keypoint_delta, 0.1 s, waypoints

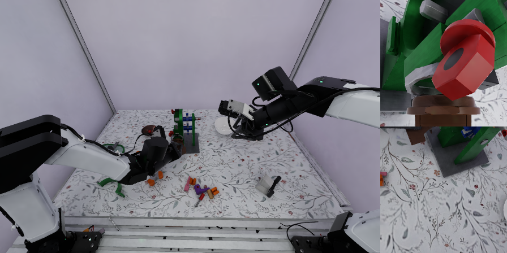R 152 351 361, -48 80 35, 31 -21 93, 41. L -64 489 409, 43 42 80, 77 -63 -9, 32. Camera 598, -1 67 74, 100 2 0

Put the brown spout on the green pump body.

R500500500498500495501499504 L495490511475532497525492489
